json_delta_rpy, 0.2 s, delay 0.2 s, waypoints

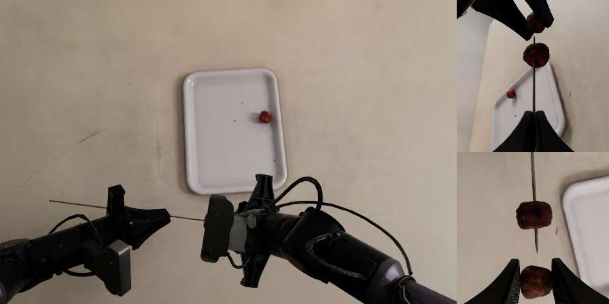R 199 -7 133, 20 36 -91, 98 -14 16, 24. L 210 118 134, 37 -84 -39, -63 8 -77, 2. Camera 92 8 883, 29 0 -96, 1 -100 0

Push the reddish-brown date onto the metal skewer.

{"right": {"position": {"x": 0.2, "y": 7.4, "z": -1.0}, "rotation": {"roll": 0.1, "pitch": -0.6, "yaw": -0.2}, "grip": 0.20}, "left": {"position": {"x": -0.3, "y": -0.4, "z": -0.3}, "rotation": {"roll": -0.1, "pitch": 0.2, "yaw": -0.2}, "grip": 0.00}}
